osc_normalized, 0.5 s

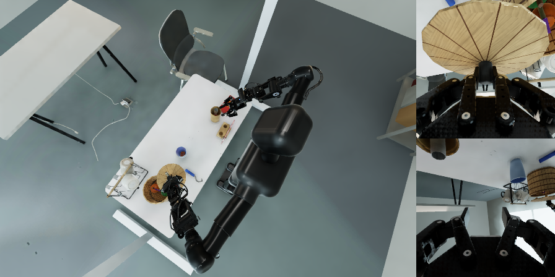R 337 -216 280, 61 61 -51, -66 74 10, 58. L 385 319 235, 60 -27 -75, 40 91 -1, 24. Camera 147 261 1297, 16 -25 -95, -85 -53 0

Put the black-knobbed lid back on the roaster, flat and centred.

[0.000, 0.000, 0.000, 0.000, 0.000, 0.000, -0.31, 0.156, 0.339, 0.012, 0.005, 0.002, 0.114, 0.77]
